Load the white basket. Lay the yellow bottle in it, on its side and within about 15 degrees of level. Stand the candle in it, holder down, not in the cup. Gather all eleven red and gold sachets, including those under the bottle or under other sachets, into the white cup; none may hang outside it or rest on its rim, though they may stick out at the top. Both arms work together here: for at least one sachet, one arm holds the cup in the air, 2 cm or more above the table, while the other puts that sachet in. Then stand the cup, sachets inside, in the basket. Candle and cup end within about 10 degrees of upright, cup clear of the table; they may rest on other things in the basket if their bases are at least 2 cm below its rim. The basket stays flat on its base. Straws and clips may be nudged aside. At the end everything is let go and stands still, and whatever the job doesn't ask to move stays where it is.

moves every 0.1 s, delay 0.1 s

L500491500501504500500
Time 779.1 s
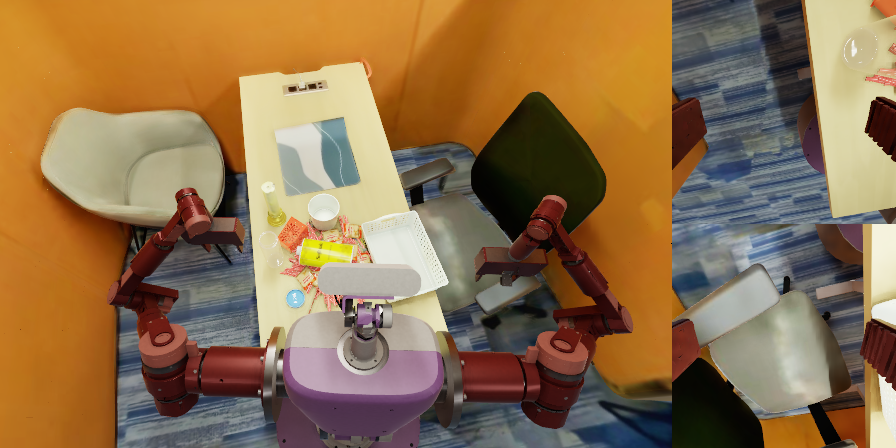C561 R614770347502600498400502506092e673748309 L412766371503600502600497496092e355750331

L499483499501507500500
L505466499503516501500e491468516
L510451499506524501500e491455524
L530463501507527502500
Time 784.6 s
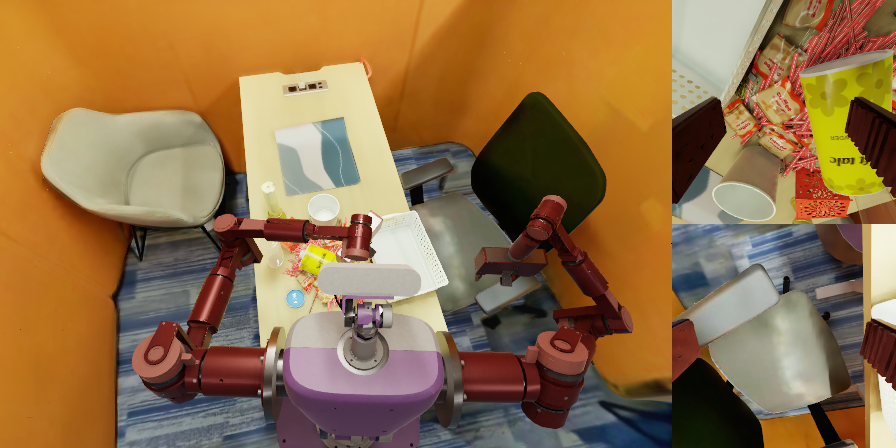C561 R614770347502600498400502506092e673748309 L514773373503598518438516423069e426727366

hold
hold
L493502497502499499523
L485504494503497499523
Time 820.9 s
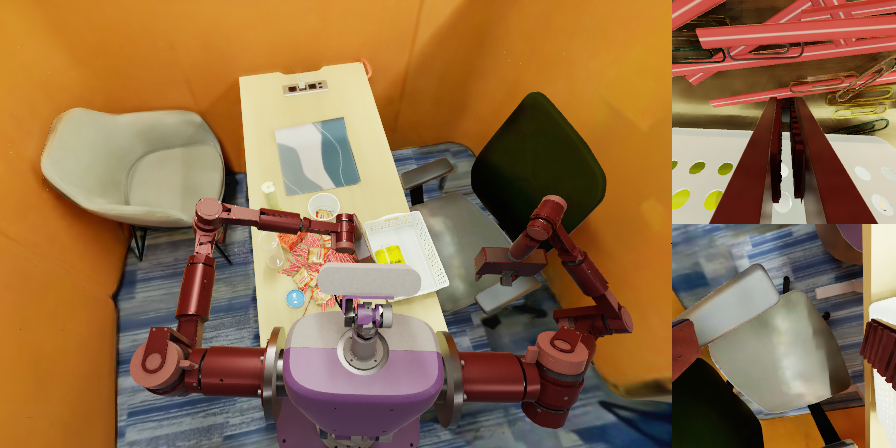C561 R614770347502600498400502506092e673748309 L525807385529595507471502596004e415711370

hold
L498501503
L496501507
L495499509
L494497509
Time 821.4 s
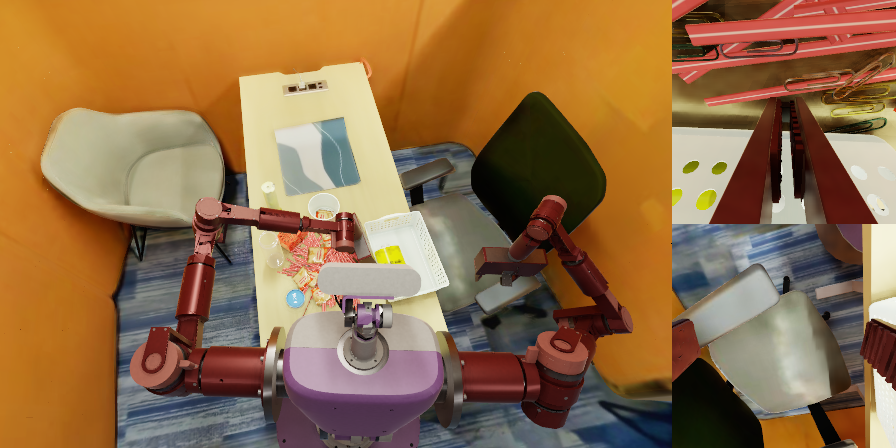C561 R614770347502600498400502506092e673748309 L525807386530595507471502596004e415711370

L496493505
L498488501e498486501
L496485499e497483501
L495482500
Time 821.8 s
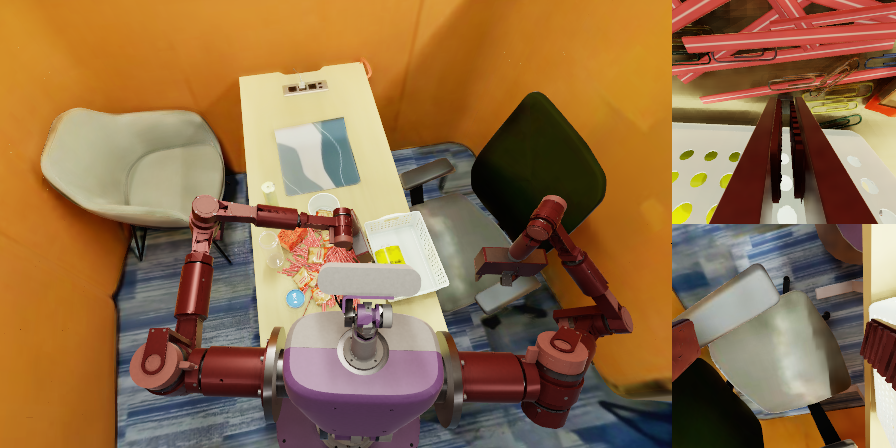C561 R614770347502600498400502506092e673748309 L523802387530595507472502596004e413707370

L490484499495483501500
L486487497489466501500
L480492496488460501540
L474497496488457502540
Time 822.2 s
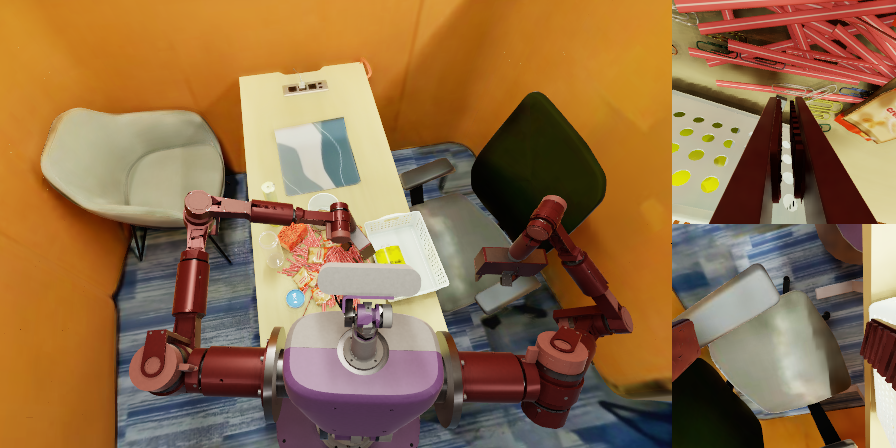C561 R614770347502600498400502506092e673748309 L516797386525597505433513573027e410703370

L472498496489457502540e483505498
L473498496490456502537e482508498
L473499495490456502518
L473499494491456503500
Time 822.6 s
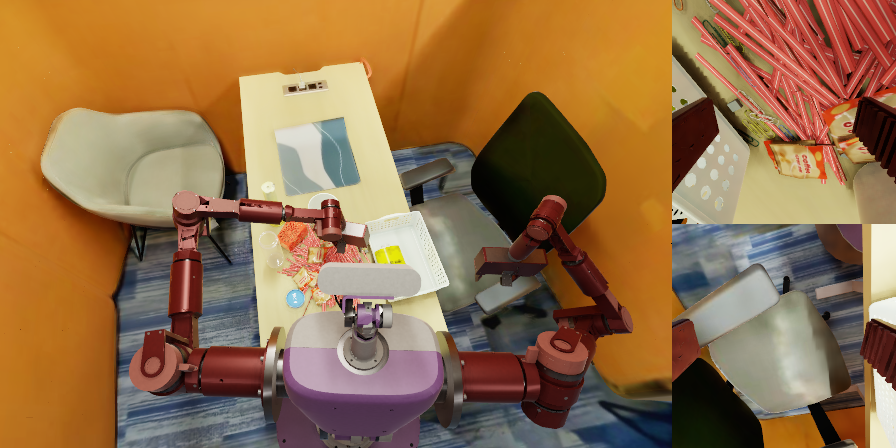C561 R614770347502600498400502506092e673748309 L504796385517598504402517510080e403703369

L472499495492456503500
L472499496493456503500e484504497
L472498496494456504500e485506496
L473497496494456504500
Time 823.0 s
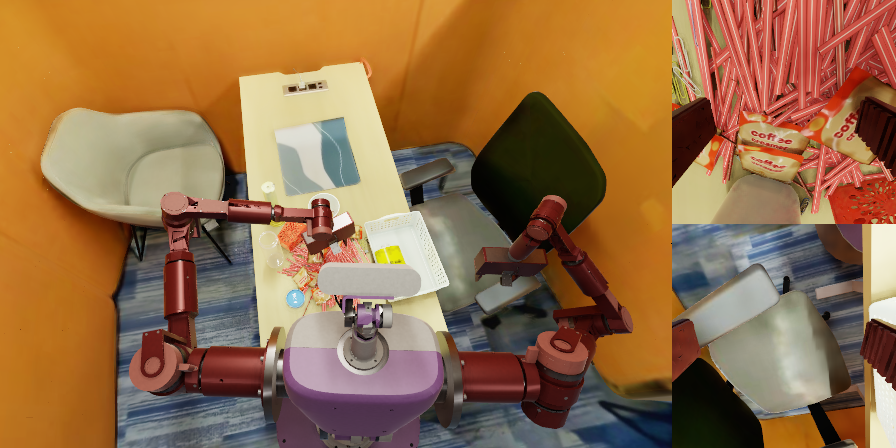C561 R614770347502600498400502506092e673748309 L492795384510599503419510442080e397703368

L473499495495456504500
L473499495496455505500
L481506497497459504500
L490514499498463504500e500515499
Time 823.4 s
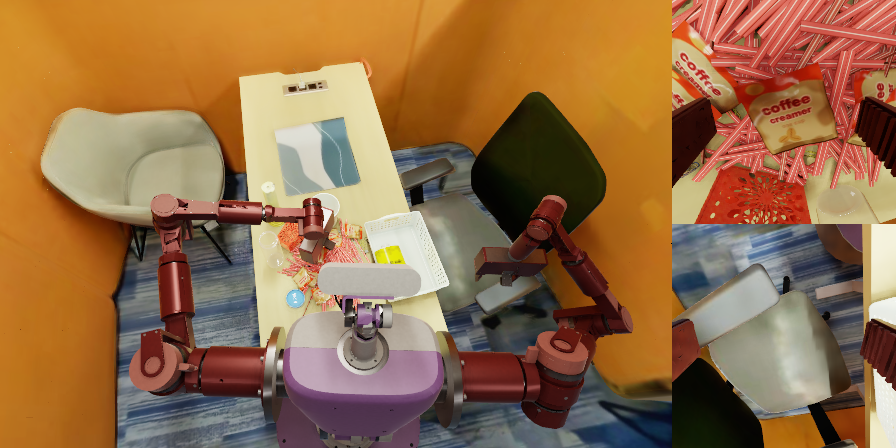C561 R614770347502600498400502506092e673748309 L482795382503600500467501405080e392704368

L496517499499481502500e502518500
L499519498
L500511499
L500502499
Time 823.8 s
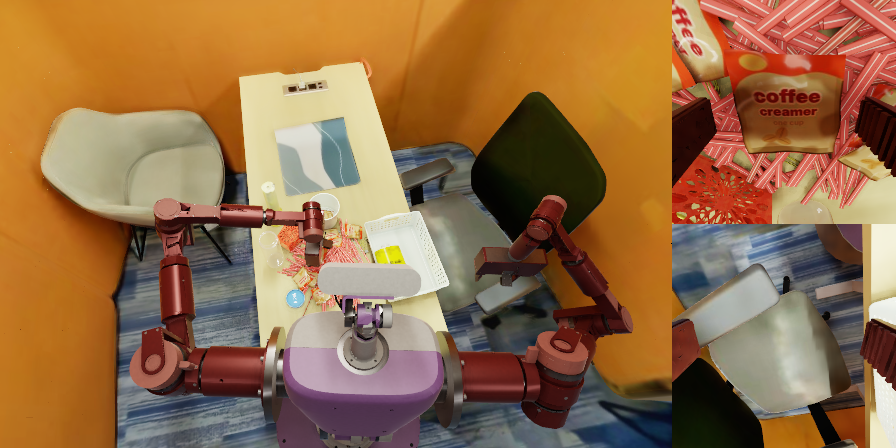C561 R614770347502600498400502506092e673748309 L480802382500600499491499400080e392709367

L500500500
hold
L500501500500498500494
L500502499500496500494
L500502499500496500500
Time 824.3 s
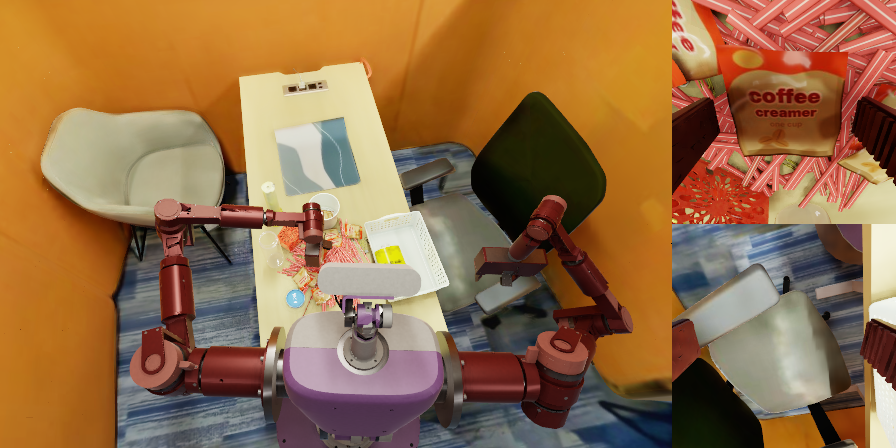C561 R614770347502600498400502506092e673748309 L480802382500600499493499400076e392709367

L500502499499496500500
L500503500
L500503500
L500502500
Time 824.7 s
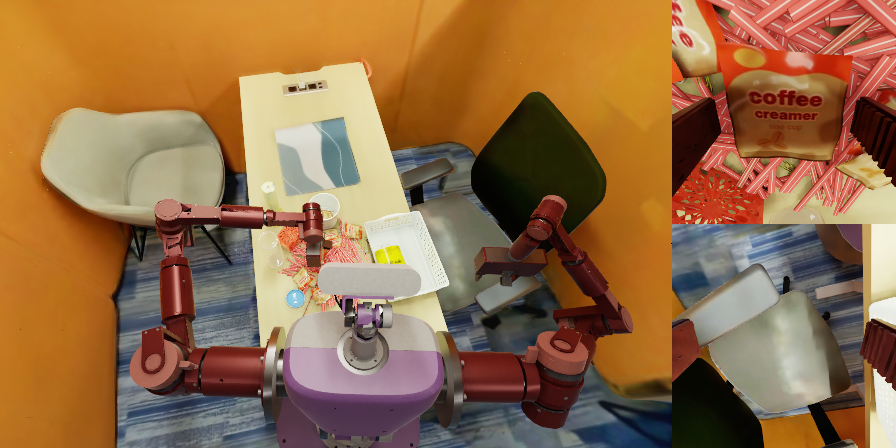C561 R614770347502600498400502506092e673748309 L480803382500600499497499400075e392709367

L500502500
L500502500
L500502500
L500503500
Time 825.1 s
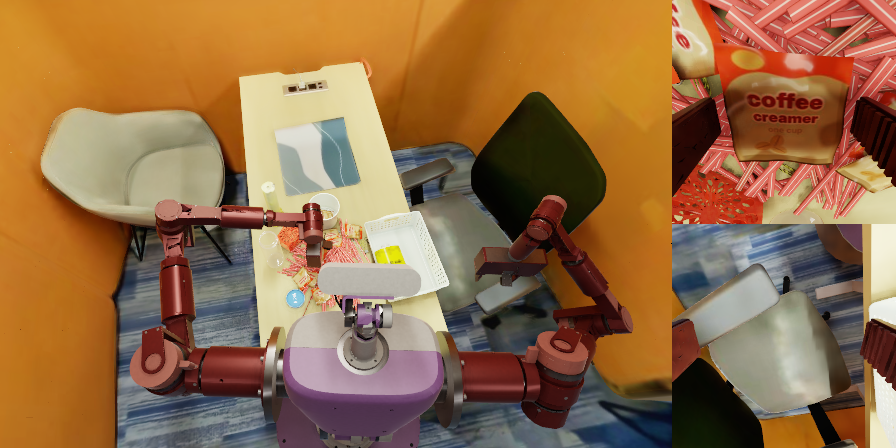C561 R614770347502600498400502506092e673748309 L480803382500600499497499400075e392710367

L500503500
L500502500
L500502500
hold
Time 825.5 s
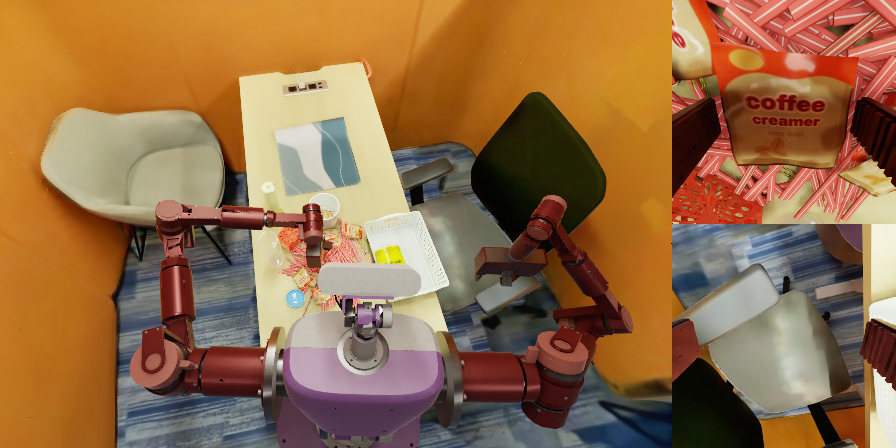C561 R614770347502600498400502506092e673748309 L480804382500600499497499400075e392710367

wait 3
L500501498500500500474
L500500496500500500474
L500501496500500500487
L500500497500500500490
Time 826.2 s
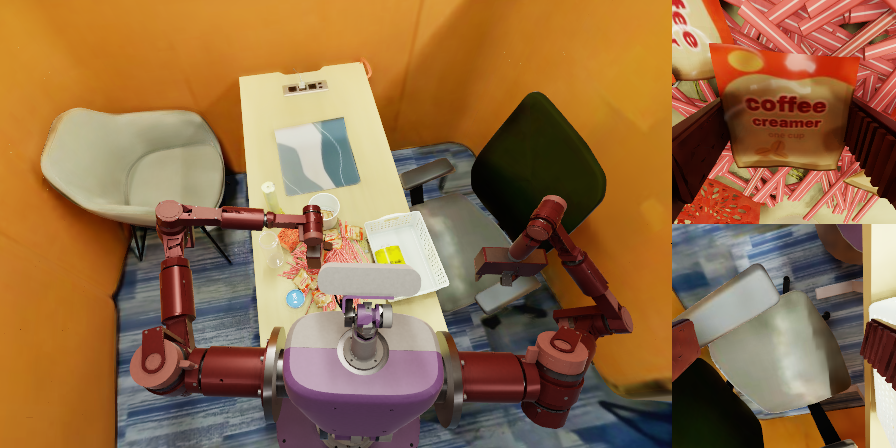C561 R614770347502600498400502506092e673748309 L480805381500600499497499400060e392710367

L500500499500500500490
L500500500500500500490
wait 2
L500493500
L500486500
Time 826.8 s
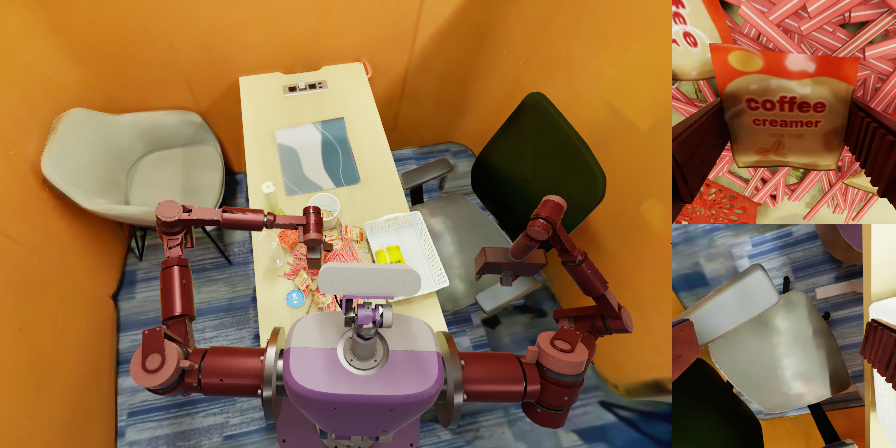C561 R614770347502600498400502506092e673748309 L480805380500600499497499400060e392710367

L500472500
L500460500
L502456515
L503456528501500500490
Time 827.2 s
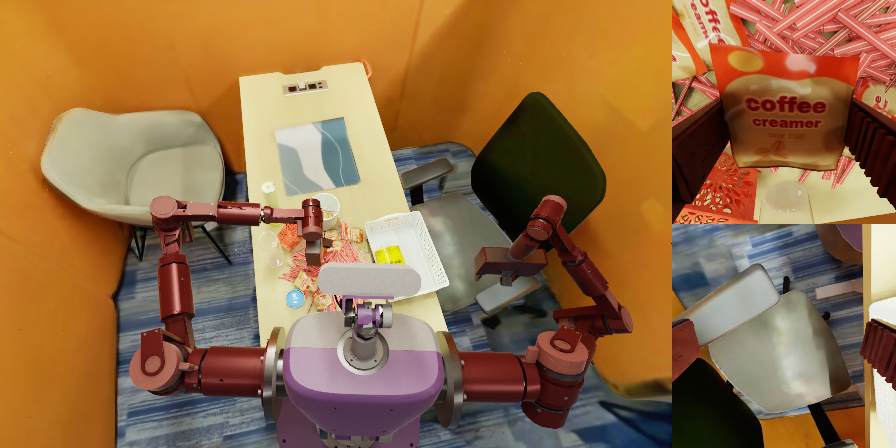C561 R614770347502600498400502506092e673748309 L480790382500600498497498400060e393704368

L505470543e514491504
L507483553e522500505
L508488554
L508488554501499500490
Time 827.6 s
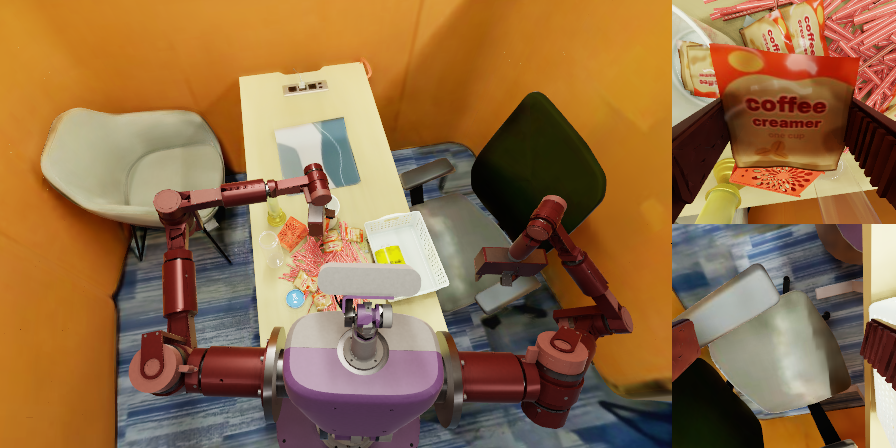C561 R614770347502600498400502506092e673748309 L483780404500600499497499400059e400700369

L507496549
L506505543
L504512523
L502515505
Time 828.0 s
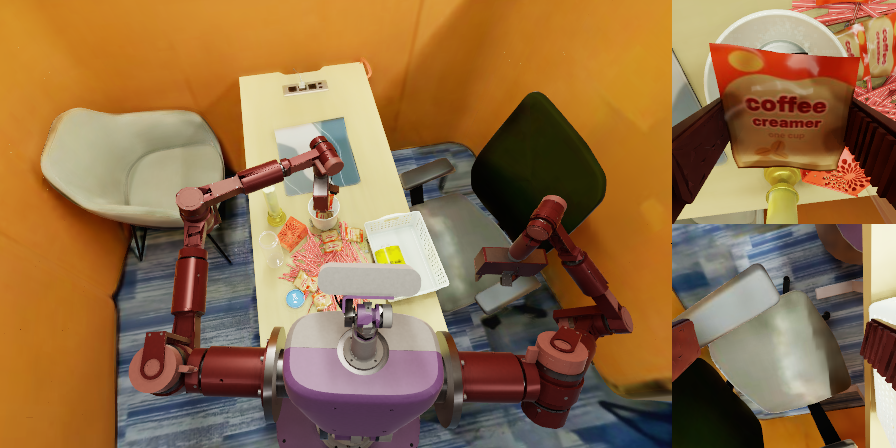C561 R614770347502600498400502506092e673748309 L486780421501600501498501400059e410700370

L501509500
L500503500e500507500
Le500506500
hold
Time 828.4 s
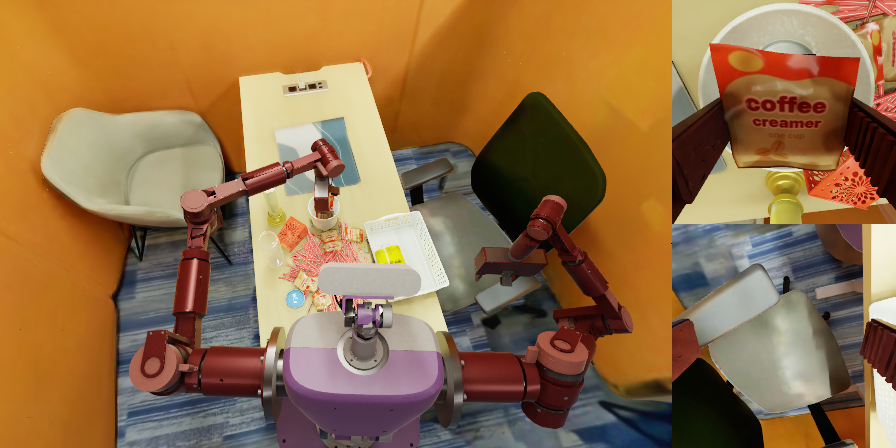C561 R614770347502600498400502506092e673748309 L486783421500600501498501400059e411702370

hold
hold
L500510500
L500520500
L499523499
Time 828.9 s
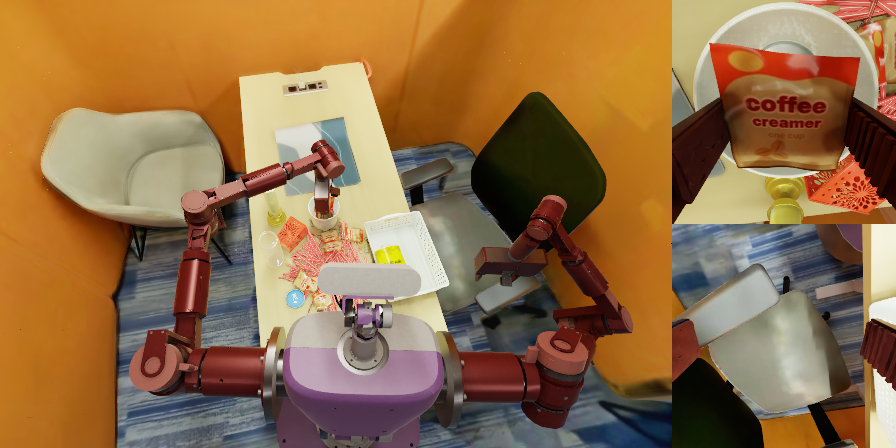C561 R614770347502600498400502506092e673748309 L486786421500600501498501400059e411704370

L499523499
L499513499500500500514
L500503499500500500507
L500492500
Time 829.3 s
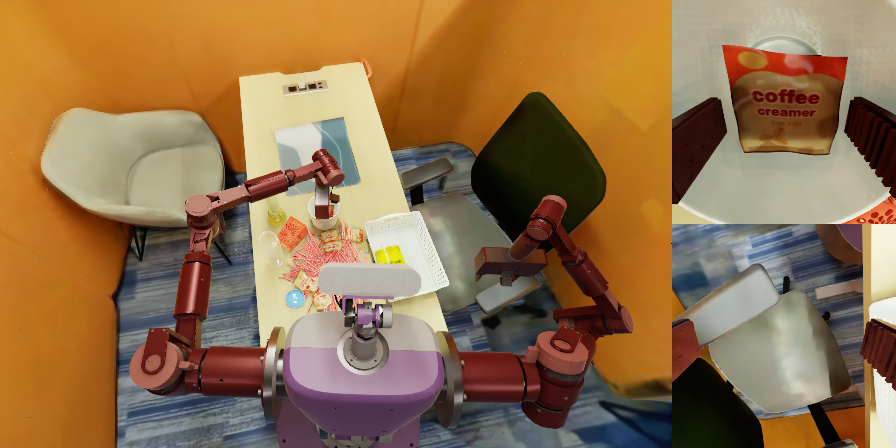C561 R614770347502600498400502506092e673748309 L486793420500600500498500400068e411707370

L500485500
L500468500500501499500
L501453500499502497500
L521466488499503495512
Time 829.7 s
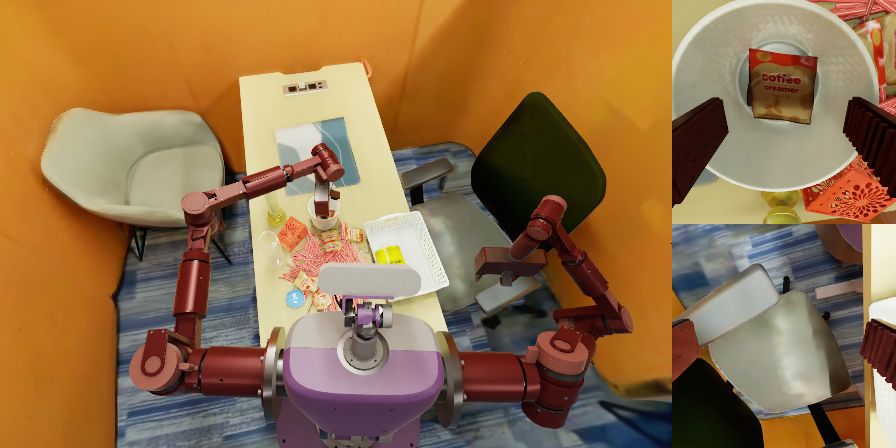C561 R614770347502600498400502506092e673748309 L487781419502600499496499400066e411704370

L540485475498504494512
L546501469498505494500e517513501
L548511469498504495500e519519500
L536532476498505494500
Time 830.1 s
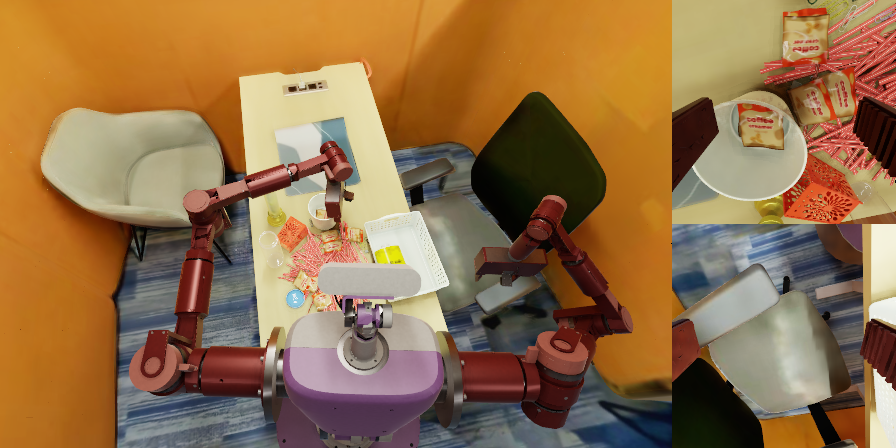C561 R614770347502600498400502506092e673748309 L502777410509600497491498400078e414704370

L522548485498505494500
L508552493498503495500
L502549497498503496500
L499535499
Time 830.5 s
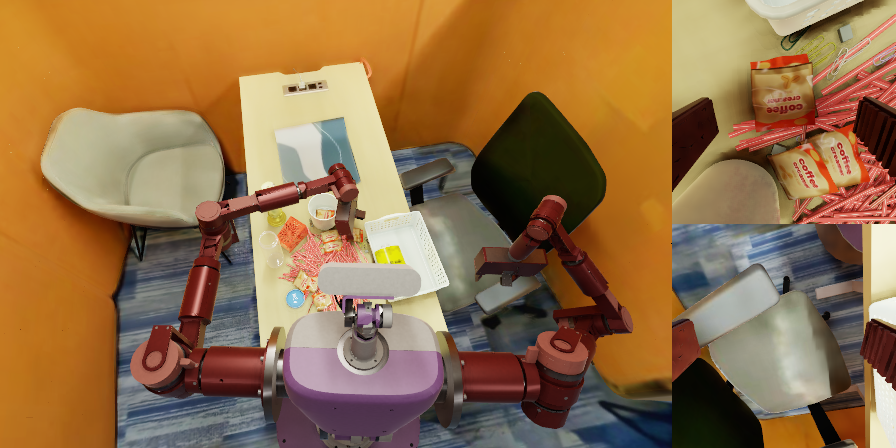C561 R614770347502600498400502506092e673748309 L511798404518598493483496402078e417717369

L500522499e500517496
L500510500e499511498
L500503500
hold
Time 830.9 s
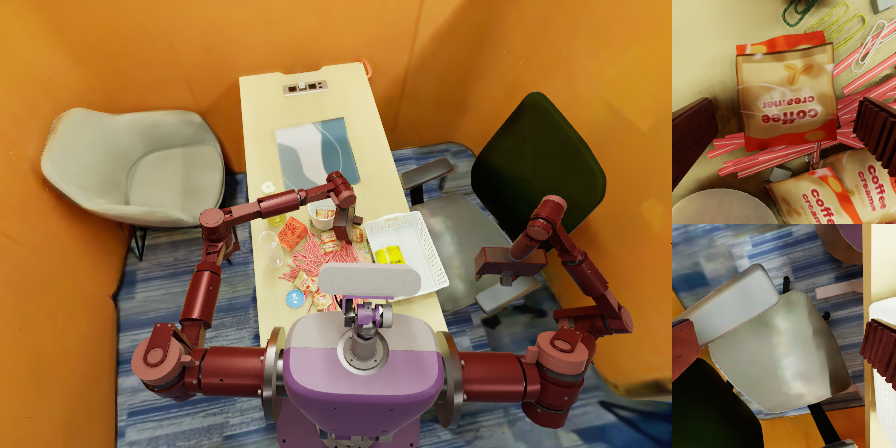C561 R614770347502600498400502506092e673748309 L510804404518598492483495402078e417722368

hold
hold
L501500499500499500488
L502501499500497500488
L502501499
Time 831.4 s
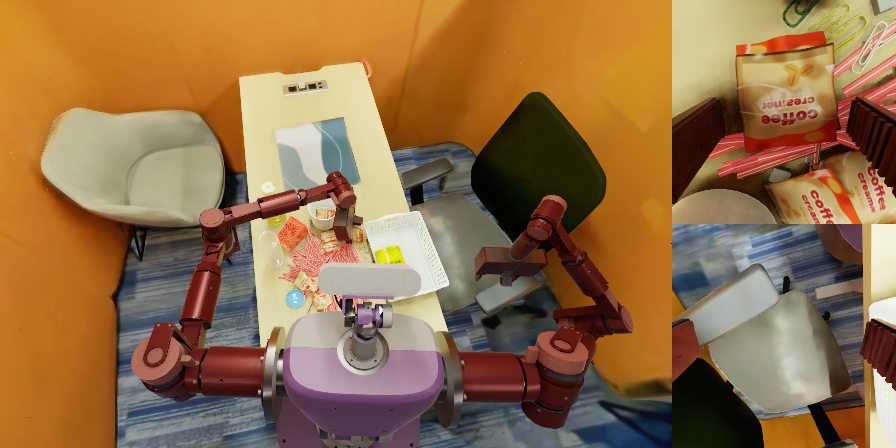C561 R614770347502600498400502506092e673748309 L510805404518598492485495401069e417722368

L501501499499498500500
L502501500499497500500
L503501499500497500500
L502501499500497500500
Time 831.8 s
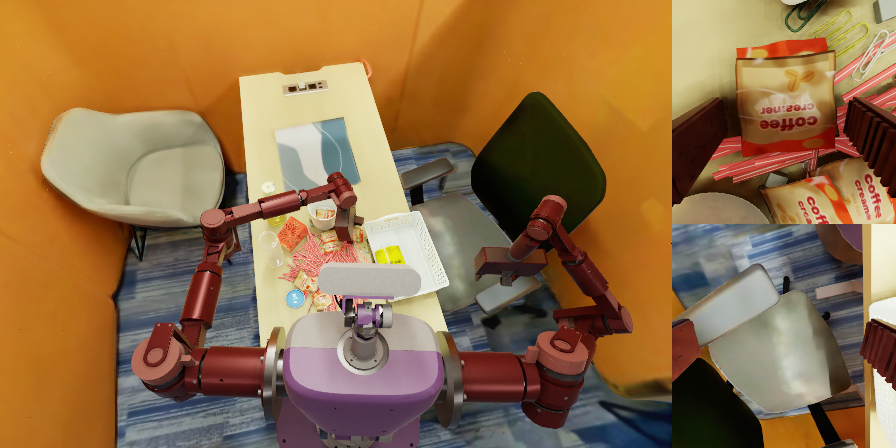C561 R614770347502600498400502506092e673748309 L511805404518598492488495401067e417722367

L501501499
L501501499
L500502500
L500502500
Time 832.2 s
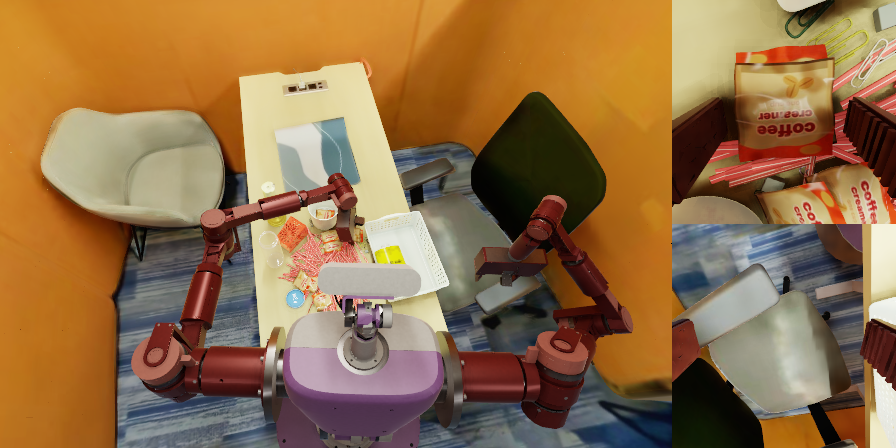C561 R614770347502600498400502506092e673748309 L511805403519598493490494401067e417723367

L500502500
L500502500
L500502500
L500502500
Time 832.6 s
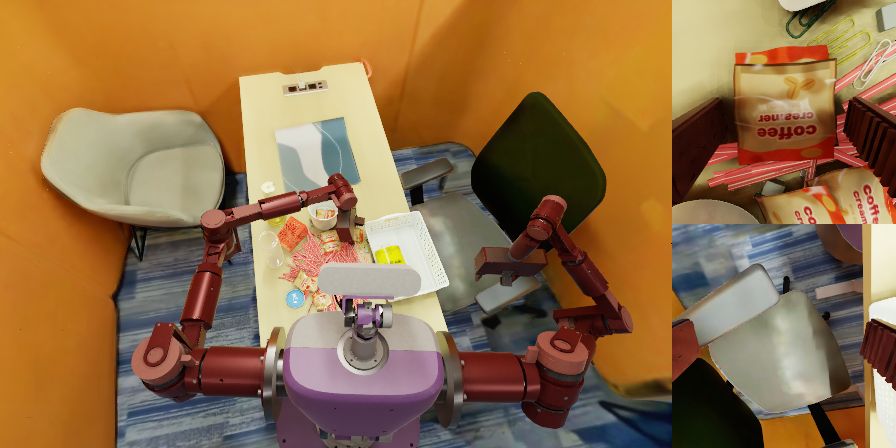C561 R614770347502600498400502506092e673748309 L512806403519598493490494401067e417723367

L501502500
L501502500
L500502499
hold
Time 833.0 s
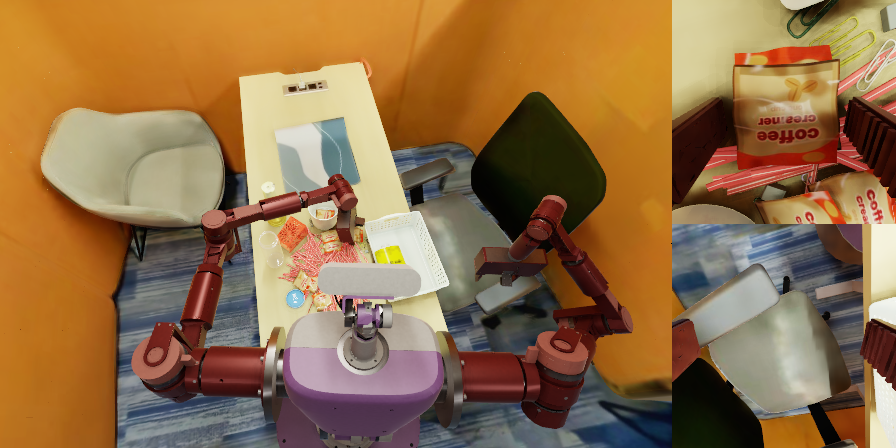C561 R614770347502600498400502506092e673748309 L512807403519598493490494401067e418723367

hold
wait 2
L500500501499499500477
L500501501499499500477
L500500501500500500490
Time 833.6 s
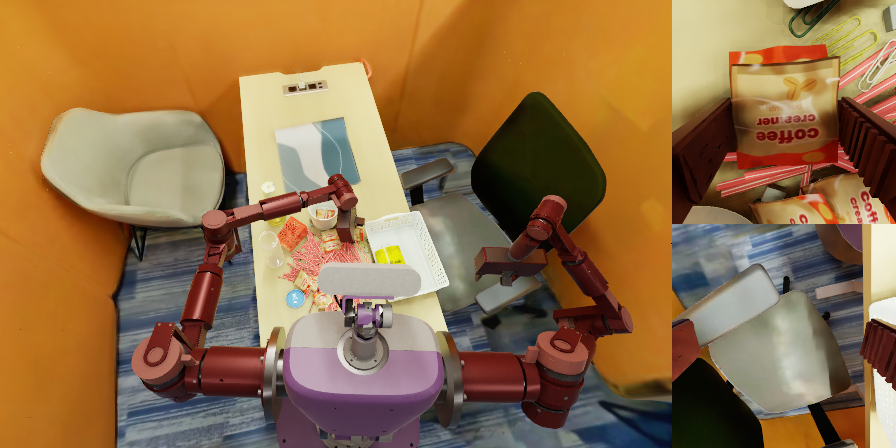C561 R614770347502600498400502506092e673748309 L512807404519598492491494401054e418724367

L500500501500500500490
L500500501500500500490
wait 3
L499493499
L499486498
L498470499501500501490
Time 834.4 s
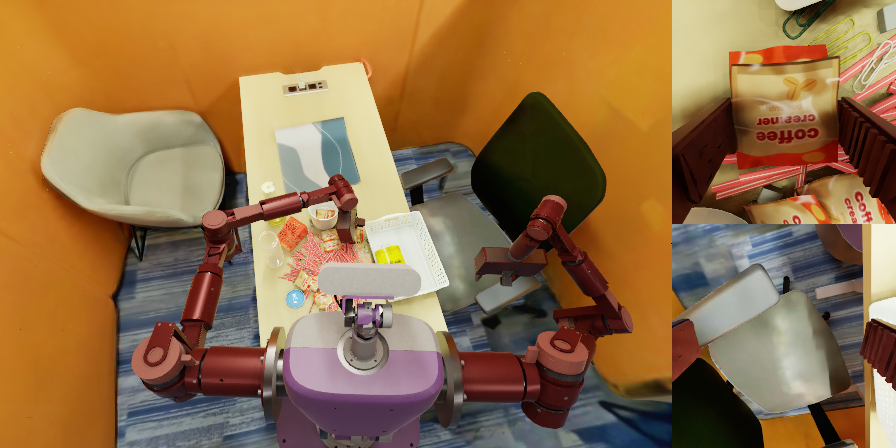C561 R614770347502600498400502506092e673748309 L512806402519598491490493401054e418721368

L497457499501500503490
L494448503502500505490
L490444506503500507490
L473464519504500507490
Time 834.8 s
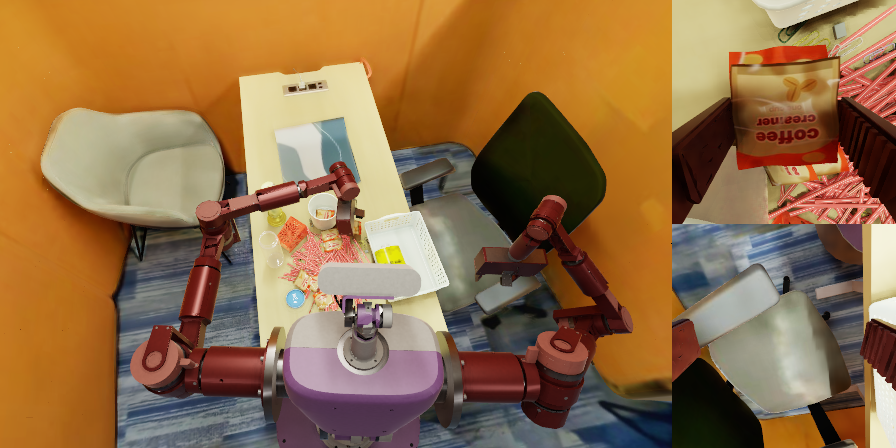C561 R614770347502600498400502506092e673748309 L508785403511599494491495401054e416713369

L458485530504500507490e487492501
L454498532503499507490e486501500
L457505529502500505490
L469504521501500503490
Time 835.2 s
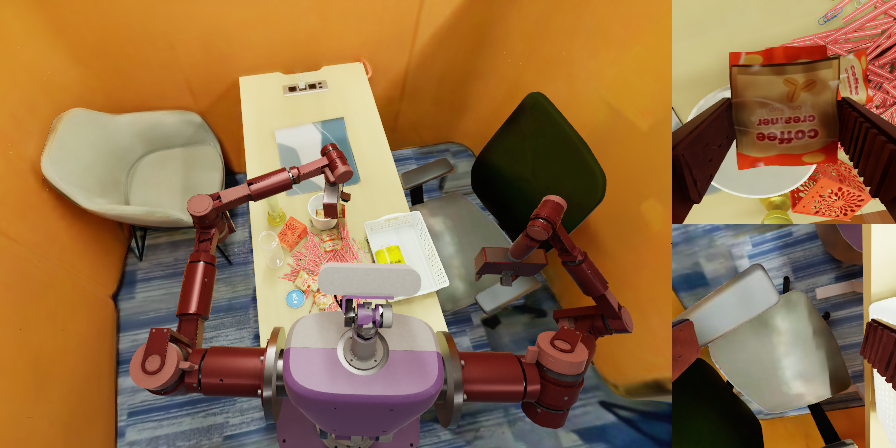C561 R614770347502600498400502506092e673748309 L491780417503600500490500400054e413708370

L481502513501499502490
L492501505
L498500501
hold
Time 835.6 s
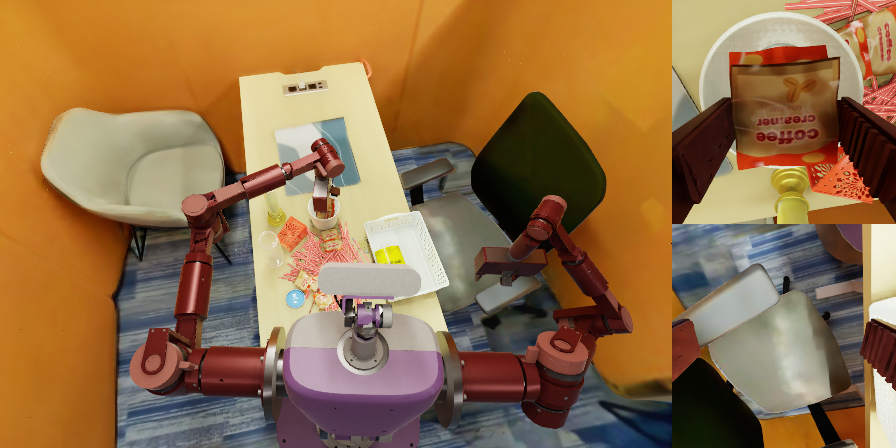C561 R614770347502600498400502506092e673748309 L486781420500600501491501400054e410708370

hold
L496506501
L492512502
L495525501
L499535500
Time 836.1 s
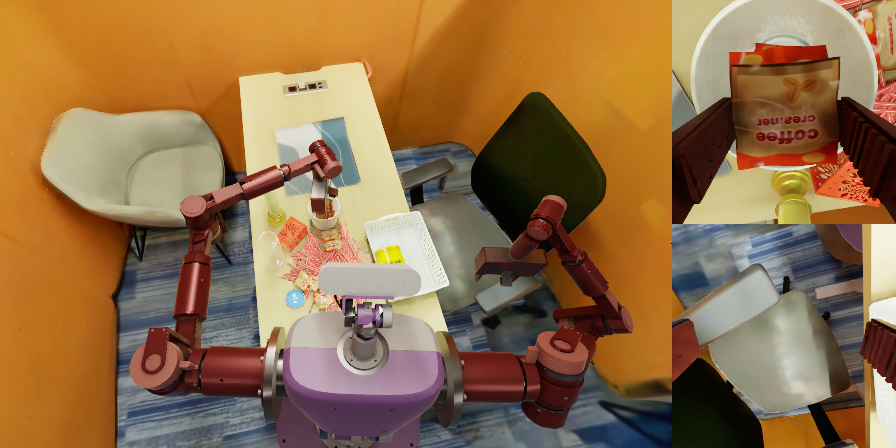C561 R614770347502600498400502506092e673748309 L485785421500600501491501400054e410710370

L500530500
L500521500
L500510499500500500514
L500502499500500500507
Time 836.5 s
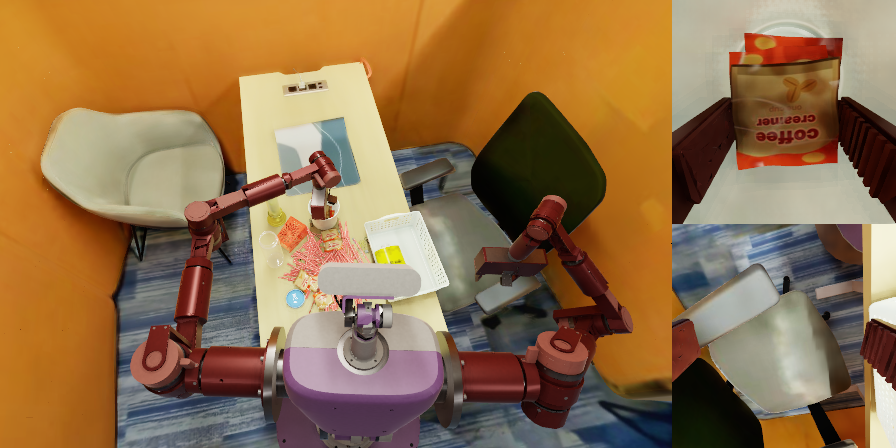C561 R614770347502600498400502506092e673748309 L484796421500600501491501400063e410715369

L500492500
L500484500
L500468499500498500500
L500450501500496500500
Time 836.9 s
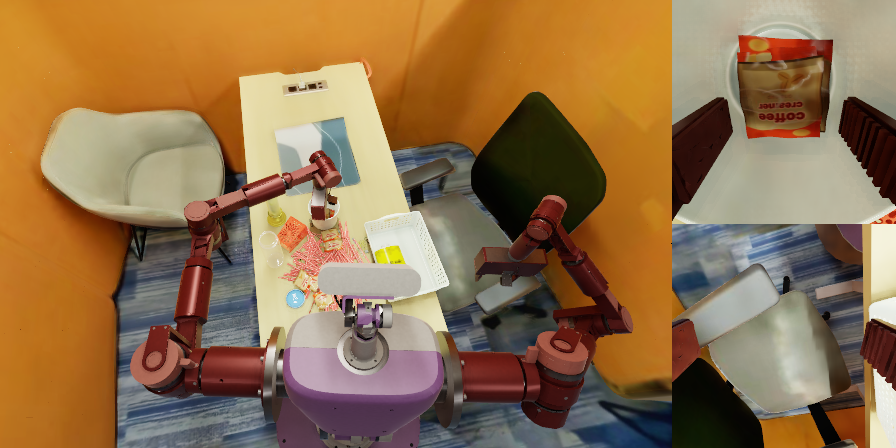C561 R614770347502600498400502506092e673748309 L484790420500600500492500400061e409713369

L501460483500492500518
L502474463500489500518e482498498
L502494451500491500500e478511496
L503511444500491500500
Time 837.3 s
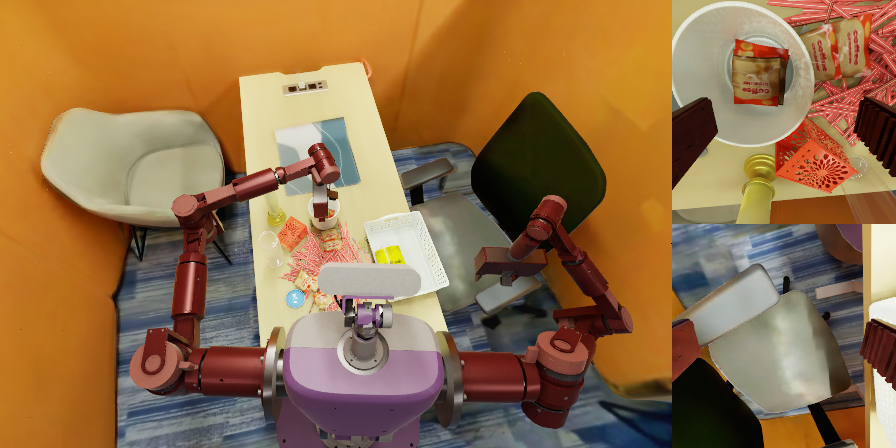C561 R614770347502600498400502506092e673748309 L485777410500600501505501400079e404708369

L502515441500491500500
L502515442500492500500
L503515442499492500500
L503515441499492500500
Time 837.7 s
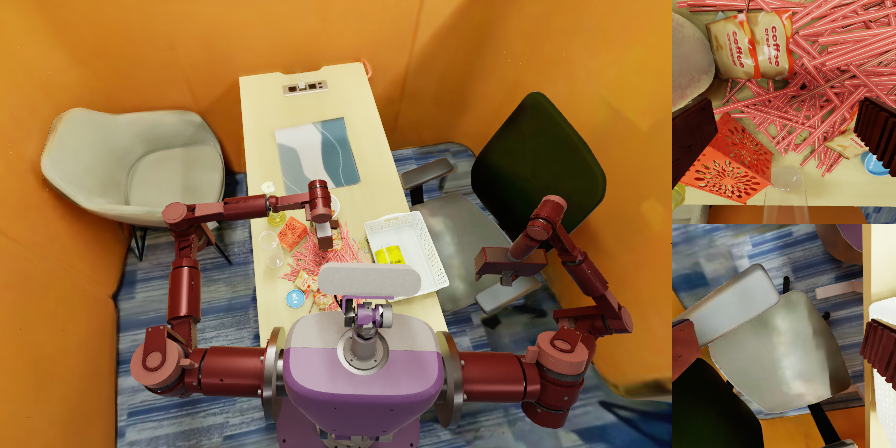C561 R614770347502600498400502506092e673748309 L486782384501600501520501402079e397715367

L503514441500492500500e498525494
L503514442500491500500e502529494
L503515441500491500500
L503515441500492500500
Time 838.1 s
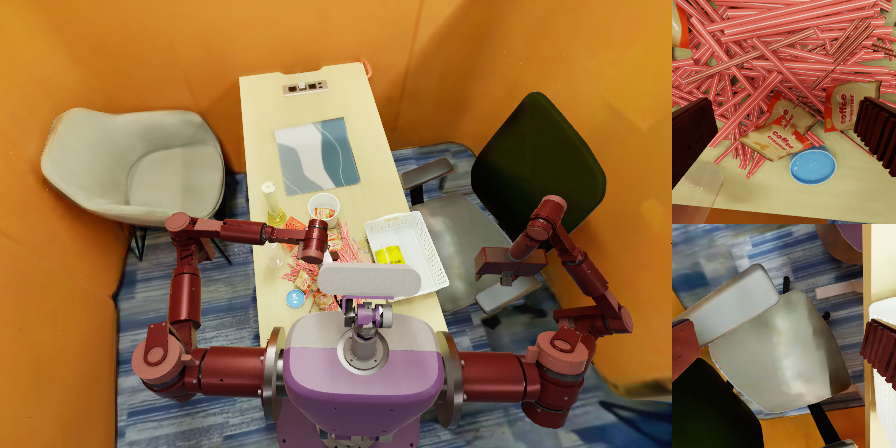C561 R614770347502600498400502506092e673748309 L486789356501600501537500407079e396726364

L503526458499493500500
L502536475499493500500e503537487
L500530488500496500500e500533487
L500522495
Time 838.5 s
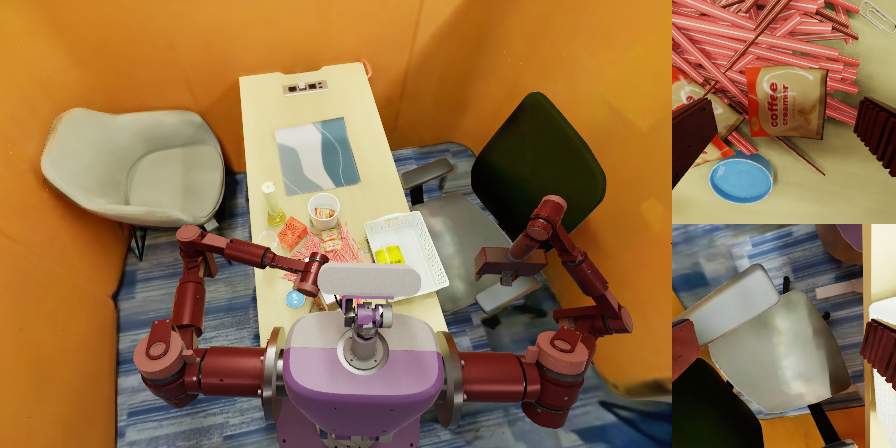C561 R614770347502600498400502506092e673748309 L486800343500600500545500411079e398736362

L500510500
L500502500
hold
hold
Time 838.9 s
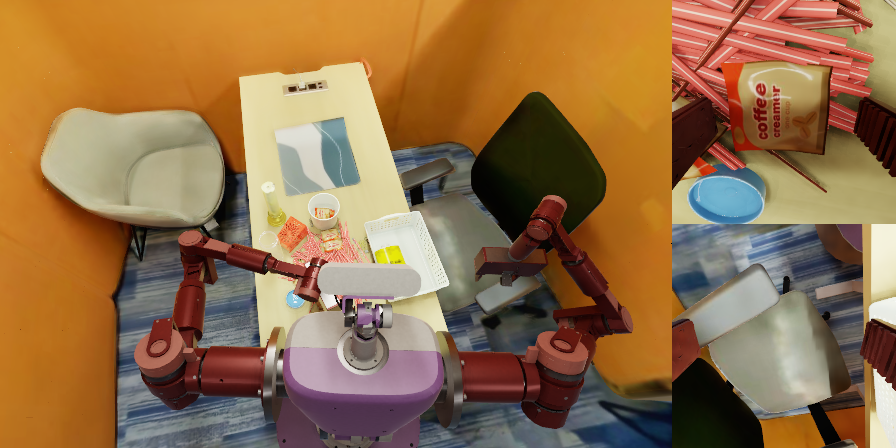C561 R614770347502600498400502506092e673748309 L486804342500600500545500411079e397739360

L496500498
L492500497
L491500497500499500500
L492501497e494511493
L495501498e498511494
